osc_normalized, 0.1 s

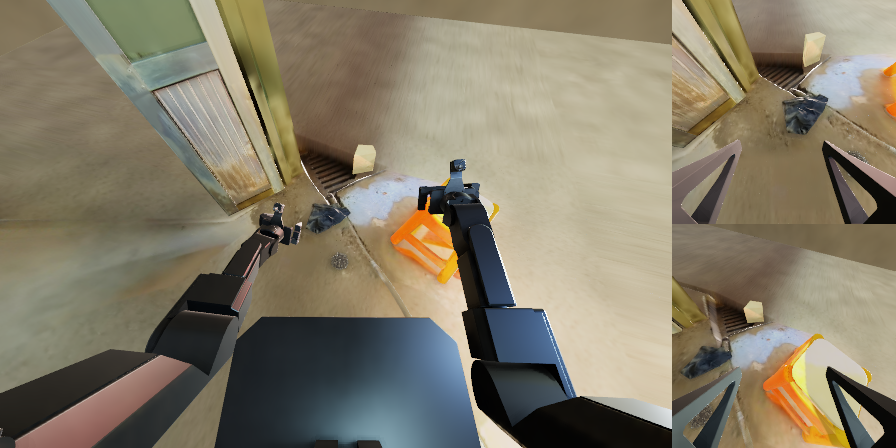R 617 -265 425, 86 -7 -51, -1 -99 12, 99. L 619 203 238, 80 -23 -56, -32 -95 -7, 94. Base. Camera 216 25 929, 49 1 -87, 1 -100 0

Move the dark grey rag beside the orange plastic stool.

[0.000, 0.000, 0.000, 0.000, 0.000, 0.000, -0.98, -0.030, -0.057, -0.064, -0.003, 0.036, -0.024, -0.86, 0.000, 0.000, 0.000]
